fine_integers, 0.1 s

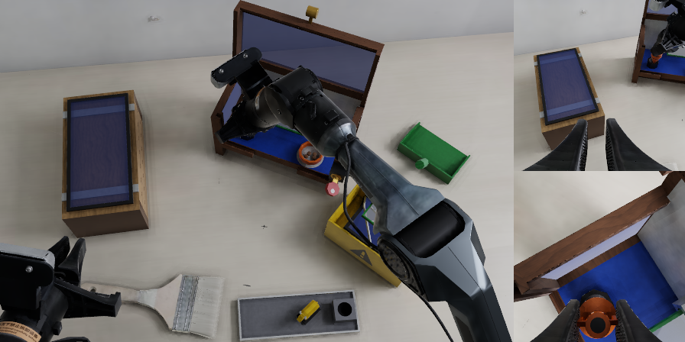R 527 -19 109, 43 24 -87, 50 -87 1, 26. L 258 226 281, 85 -24 -47, -29 -96 -2, 14. Camera 4 33 950, 44 -6 -89, -13 -99 0
52698,-1906,10931,-28269,-7597,-7463,2564,25809,22644,28066,25574,-3923,15410,1398

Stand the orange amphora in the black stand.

52823,-1611,9690,-28232,-7731,-7532,2112,25809,22644,28063,25575,-3909,15405,1258
